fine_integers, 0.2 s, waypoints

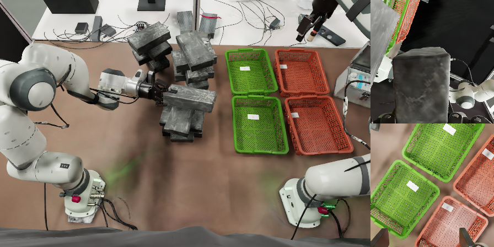R 494 -413 528, -4 -4 -100, 61 -79 1, 88. L 360 92 285, -24 -97 5, 42 -5 91, 51. Camera -171 12 1095, 44 3 -90, 4 -100 -1
49353,-41277,52769,29524,10002,-704,8840,36041,9236,28502,15350,1456,-5399,5082

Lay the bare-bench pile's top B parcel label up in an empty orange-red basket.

47223,-38367,53769,28756,12182,-545,8840,36128,7238,29502,15102,2851,-6334,1115
